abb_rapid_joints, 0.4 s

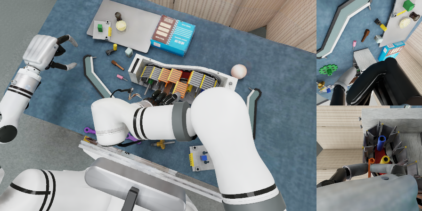R joints 117 -109 38 -75 70 87 134, 340 -17 171, 77 -64 1, 1 -1 -100, 1, tips 4 103 110, -7 110 141, -14 81 85, -30 80 74, -46 82 66. L joints 9 -73 -27 -99 93 63 9, 346 371 189, 45 -57 -69, 88 15 44, 53, tips 10 88 132, 27 135 147, 22 86 74, 40 82 70, 57 84 62. Camera 138 -5 751, 24 8 -97, 33 -94 1
T_ROB_R: MoveAbsJ [117.0,-108.8,38.1,-74.9,70.2,86.6,134.2], vmax, fine, tool0;
T_ROB_R: g_MoveTo 1.0;
T_ROB_R: Set_thumb [4.1,103.0,109.8];
T_ROB_R: Set_index [-7.3,110.1,140.6];
T_ROB_R: Set_middle [-13.6,80.8,85.4];
T_ROB_R: Set_ring [-29.8,80.4,74.2];
T_ROB_R: Set_little [-46.4,81.8,66.4];
T_ROB_L: MoveAbsJ [8.9,-72.9,-27.1,-98.7,92.5,63.0,9.0], vmax, fine, tool0;
T_ROB_L: g_MoveTo 53.2;
T_ROB_L: Set_thumb [9.9,88.1,131.7];
T_ROB_L: Set_index [26.9,134.6,147.3];
T_ROB_L: Set_middle [21.6,86.0,73.6];
T_ROB_L: Set_ring [40.4,81.7,69.7];
T_ROB_L: Set_little [56.8,83.9,61.6];

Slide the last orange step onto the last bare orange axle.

T_ROB_R: MoveAbsJ [116.4,-108.2,38.6,-73.8,70.7,86.2,132.6], vmax, fine, tool0;
T_ROB_R: g_MoveTo 0.0;
T_ROB_R: Set_thumb [4.0,102.8,110.3];
T_ROB_R: Set_index [-7.3,109.7,140.4];
T_ROB_R: Set_little [-46.5,81.8,66.5];
T_ROB_L: g_MoveTo 57.9;
T_ROB_L: Set_thumb [9.9,88.2,131.6];
T_ROB_L: Set_index [27.0,133.9,147.2];
T_ROB_L: Set_little [56.8,83.9,61.7];
